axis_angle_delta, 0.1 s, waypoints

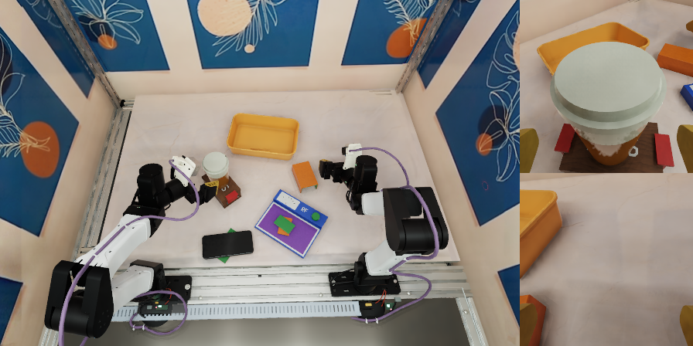R 385 -273 74, 87 19 -45, 14 -98 -15, 93. L 298 160 160, 66 -67 -35, -71 -70 1, 93. Camera -172 -12 961, 51 0 -86, -2 -100 -2

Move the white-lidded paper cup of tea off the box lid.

right position: 0.0 0.0 0.0
left position: 2.8 -2.7 -1.3; rotation: 0.32 0.61 -0.73 0.5
